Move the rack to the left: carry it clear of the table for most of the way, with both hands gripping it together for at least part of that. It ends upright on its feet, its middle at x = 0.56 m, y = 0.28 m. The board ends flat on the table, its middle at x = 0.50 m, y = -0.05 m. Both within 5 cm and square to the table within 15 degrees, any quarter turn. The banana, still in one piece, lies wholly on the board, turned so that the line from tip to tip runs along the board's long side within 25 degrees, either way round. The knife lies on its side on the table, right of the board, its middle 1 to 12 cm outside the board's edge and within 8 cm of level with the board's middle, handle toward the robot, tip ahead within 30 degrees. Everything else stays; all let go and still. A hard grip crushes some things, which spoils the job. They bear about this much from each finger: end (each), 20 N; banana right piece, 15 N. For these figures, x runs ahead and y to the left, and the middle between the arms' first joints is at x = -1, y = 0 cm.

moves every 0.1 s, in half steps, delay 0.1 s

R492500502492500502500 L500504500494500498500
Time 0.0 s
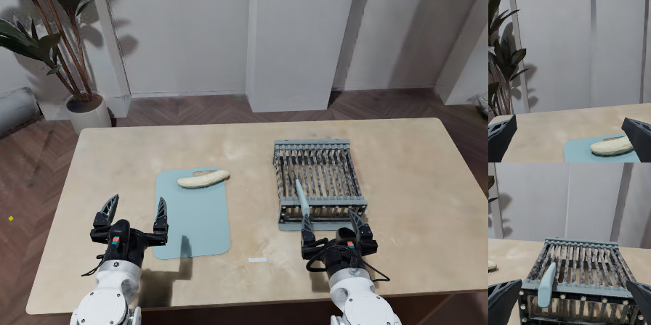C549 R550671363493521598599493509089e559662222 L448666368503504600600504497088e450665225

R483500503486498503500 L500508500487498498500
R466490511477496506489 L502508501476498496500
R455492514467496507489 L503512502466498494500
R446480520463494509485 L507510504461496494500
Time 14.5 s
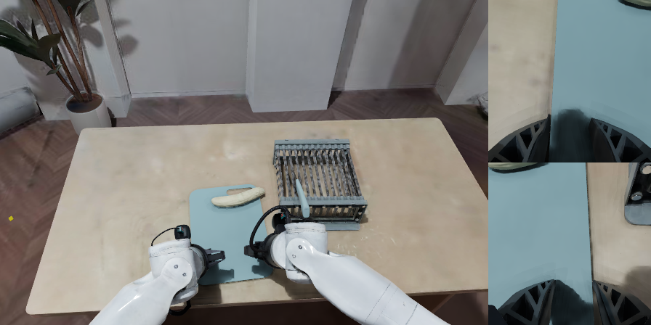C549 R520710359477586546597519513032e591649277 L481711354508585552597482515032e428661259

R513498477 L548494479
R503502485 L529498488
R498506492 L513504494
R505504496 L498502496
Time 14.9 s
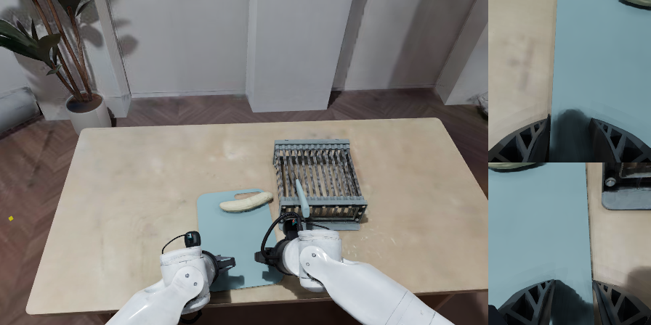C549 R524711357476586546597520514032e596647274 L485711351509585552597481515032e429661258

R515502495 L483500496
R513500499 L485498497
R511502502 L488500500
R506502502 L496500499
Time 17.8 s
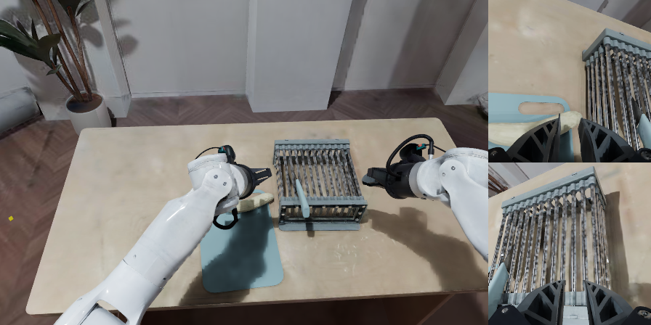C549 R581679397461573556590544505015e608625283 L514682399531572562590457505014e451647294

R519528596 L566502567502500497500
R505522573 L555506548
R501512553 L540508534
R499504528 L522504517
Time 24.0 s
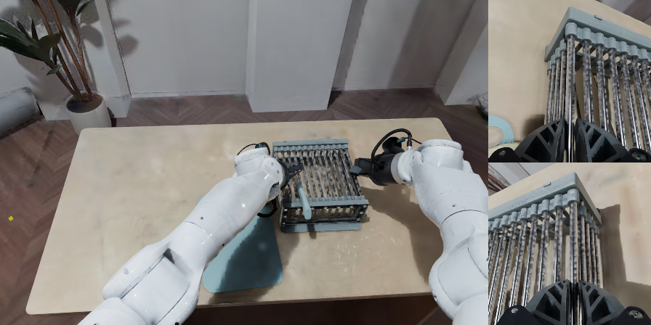C549 R578694412457572554588547507007e587622305 L531695408531574560590456508007e471633303

R497502498499498502494 L503500499500500500493
L503500499500500500493
hold
hold
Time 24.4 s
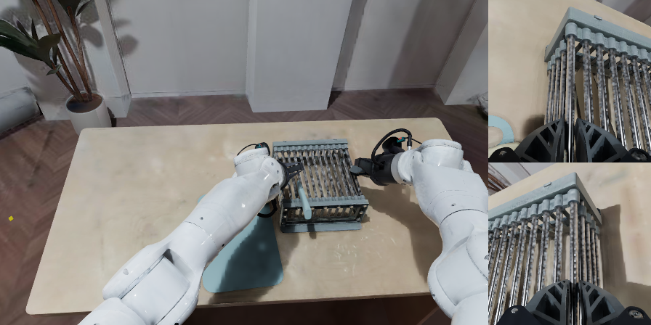C549 R578694412457572554588547508007e587622305 L531695408531574560590456508007e471633303

hold
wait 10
R498496499 L503496499
R498492499 L503492499
R497488501 L503486499
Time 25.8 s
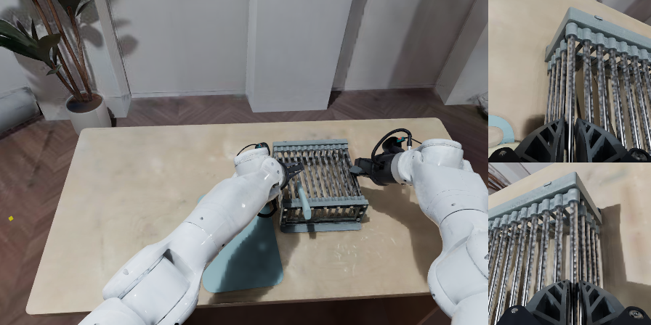C549 R578694411457573553588547507007e588622305 L531695408530574560590457508007e471633303

R498482503 L504482501
R498480506 L505480503
R498480506 L505480503
R498484506 L505484503
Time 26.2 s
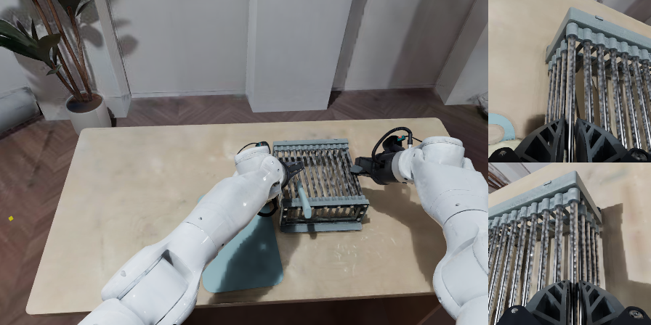C549 R577692411457573553588547507007e589622304 L531693407530574560590457508007e471634303

R498488506 L505488503
R499490504 L505490503
R499490504 L505490503
R498490506 L505490503
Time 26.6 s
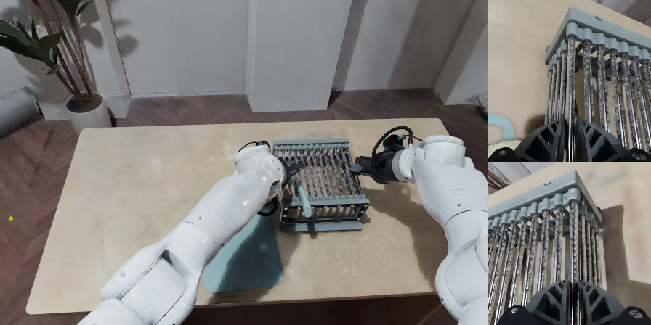C549 R578692411457573553588547507007e590622304 L531693407530574560590457508007e470634303

R498490506 L505490503
R498490506 L503490502
R499492504 L503492502
R498496503 L503496502
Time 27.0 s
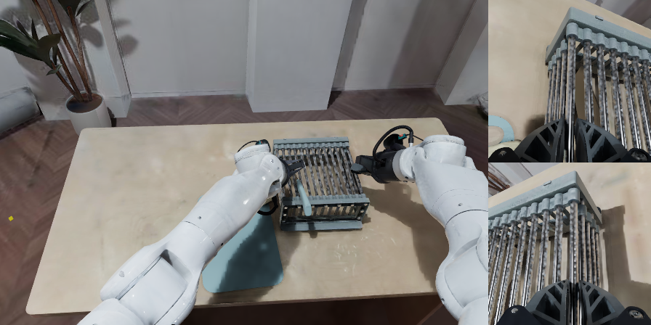C549 R577691411457573553588547507007e590622304 L531692408530574560590457508007e470634303

hold
hold
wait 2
R500486500 L503486499
R500472500 L501472498
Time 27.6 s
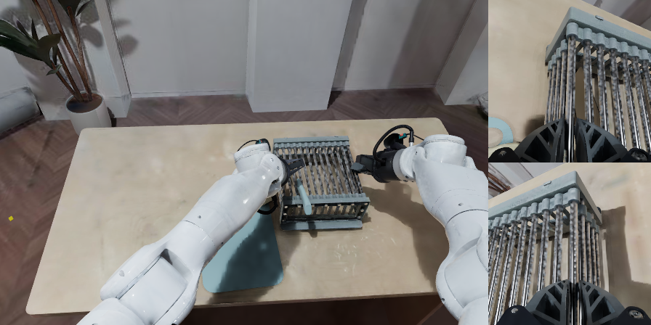C549 R578690411457573553588547507007e591621303 L531691408530574560590457508007e470634303

R497446501 L501446498
R496430499 L498430499
R463426495 L467428495
R431430488 L436432489
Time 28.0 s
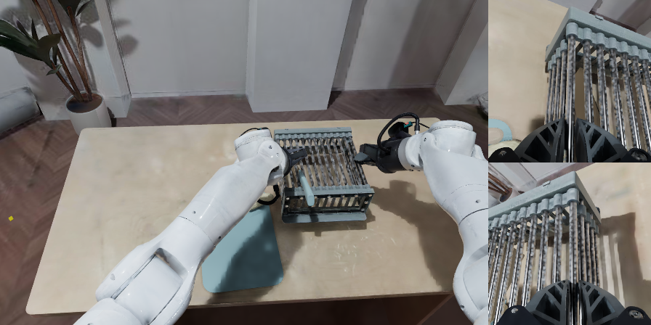C549 R574676411458573554588546506007e596622299 L527676407530574560590457508007e464636302

R394462479 L398466484
R379492473e505528482 L383496478
R368508468e496524488 L372514473
R370506468500498500494 L373514472
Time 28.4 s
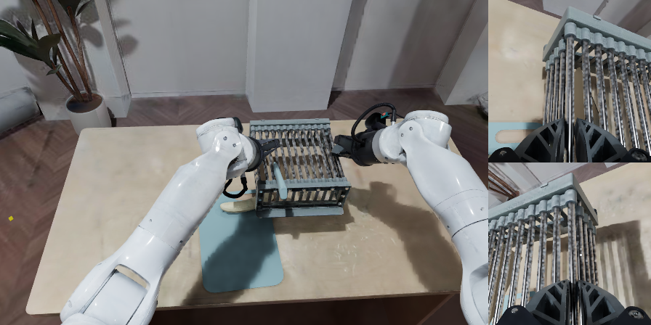C549 R555672407458572555588547506007e596626296 L508672403531573560589456507007e451642298

R368506468 L372512473
R368506468 L372512473499500502493
R368504468 L372512473
R368504468 L370510472e396492458
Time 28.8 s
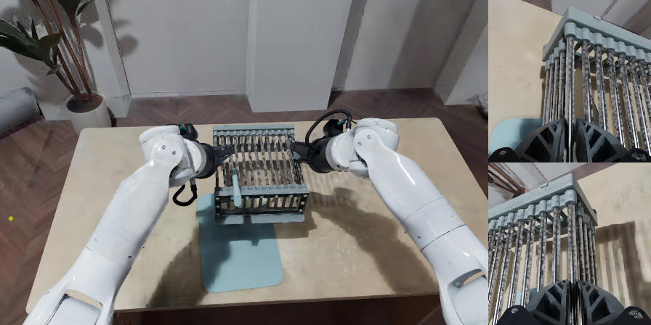C549 R527673402459572555588546505007e589632298 L481673398532573560589456507007e432646289

R366504467e449518519 L370512472e391480458
R366502467 L367508473
R366500467 L367506473499502502493
R366500467 L368508471
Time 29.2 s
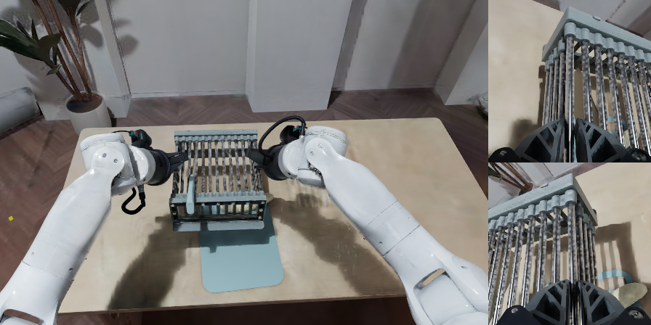C549 R506673397458572555588547505007e580635301 L459673394532573560589455506007e416642282

R366500467 L369508469e410452451
R368500468e410520513 L371510471e415442451
R365500469499498502494e402518510 L366506472
R363500468 L367504470
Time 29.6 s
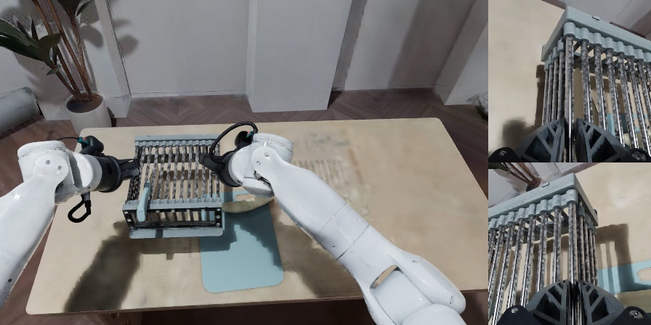C549 R481673392459572555589546505007e564638304 L434673389533573560589455505007e402634273

R369502467 L372508469
R372500469 L377506469e451440465
R384510472 L389516473e460442474
R395516474 L396518477
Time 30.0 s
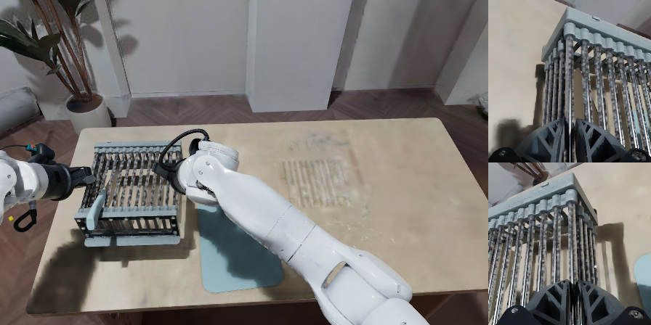C549 R455676386459573555588547505007e546638304 L408676383533573560590456506007e393626267

R430542483e442506483 L432544487
R462566489e461514479 L465570491
R485572490 L490570493
R494556494 L499556494
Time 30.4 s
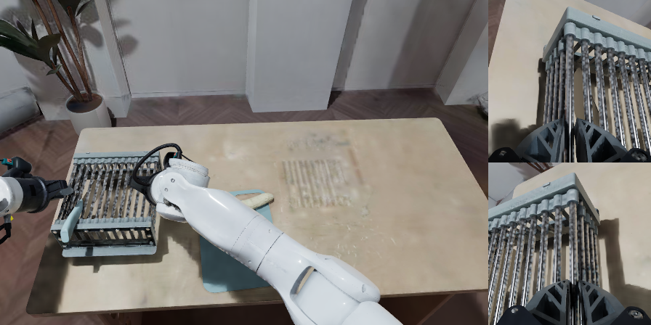C549 R448686385458572554588547506007e538639302 L401687382532574560590456506007e392624267

R498540496 L501542498e503500507
R498536496 L502536497e500496507
R493528496 L498524499
R495524497 L497520501
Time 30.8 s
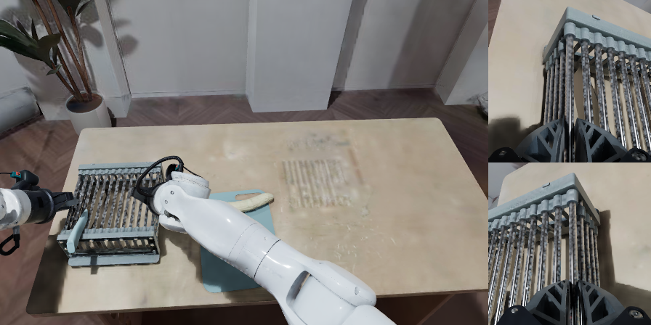C549 R448693385458572554588547506007e537640301 L402694382532574560590456506007e393625268

R498518496501500498514 L500516500500502500514
R498508496501500498508 L502506501500500500507
R498508496
R499508497
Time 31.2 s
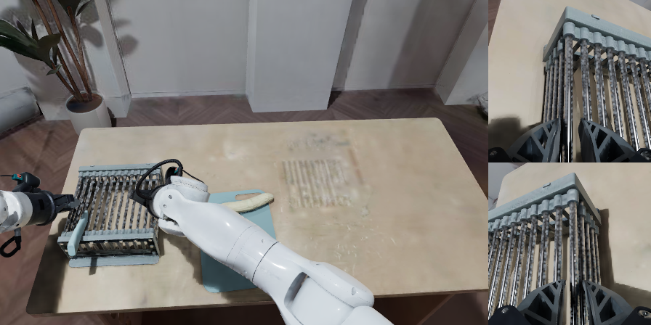C549 R448693385458572555588547506014e536640301 L402695382532574560590456506013e394626269

R501506496 L499502497
R501506496 L499502497
R499506497 L499502497
R499504497 L499502497
hold
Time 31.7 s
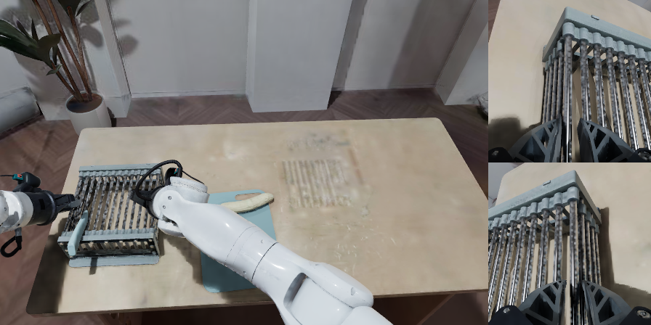C549 R448694385458572555588547506014e537640301 L402695382532573560590456506013e394626268

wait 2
R510486499 L492488497
R517470499 L485472497
R533460507503492495500 L481452492499500504500
R547462512507482490500 L480440487500500507500
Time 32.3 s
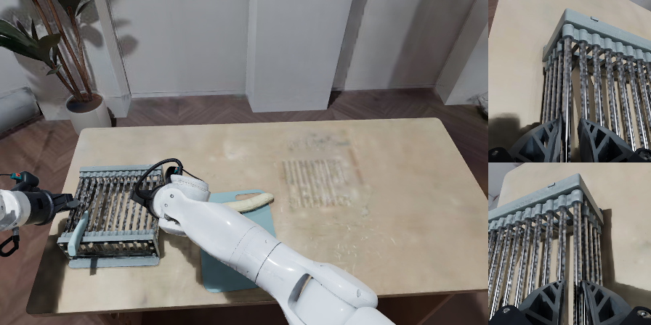C549 R451689383456573552589545512014e542639302 L402689381533574559590456505013e391623266

R566468519515466481509 L488438475498500513509
R579480518518454473509 L491450458494498520509
R591488521519450467510 L500452452495500523511
R591490521522448467506 L501458448494500524507e473444461
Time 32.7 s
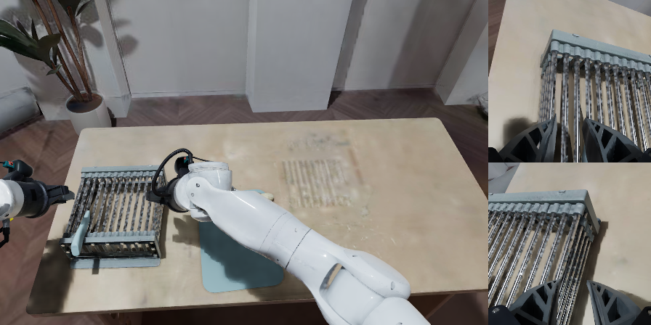C549 R461686383452576545585529543025e554635306 L404679375526578557594465506024e388617261

R593498525522446467510 L505468448492498523511e479446467
R595506526520446465507 L504466454494498524508
R597512530520448465509 L507474459495500526510
R599516531522448467506 L513486458495500526507
